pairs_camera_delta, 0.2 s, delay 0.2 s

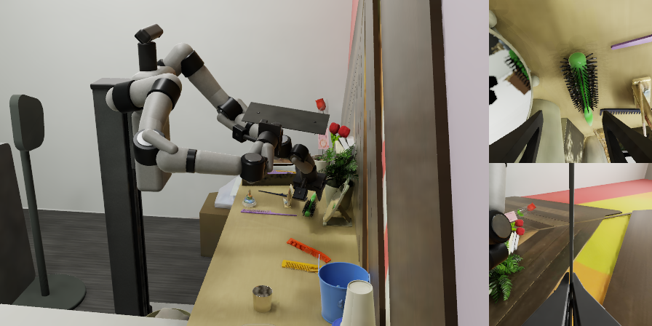R 97 -113 1611, 32 -52 79, 5 -83 -56, 2. L 239 118 1913, 17 76 63, -89 -16 43, 58. Camera 841, 0 -94 -34

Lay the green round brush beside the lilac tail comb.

R: rotation rx=+0.1 ry=+0.0 rz=-0.1 grip=-2 | L: position x=-6 y=+0 z=+9 rotation rx=-1.1 ry=-11.5 rz=-4.4 grip=+2
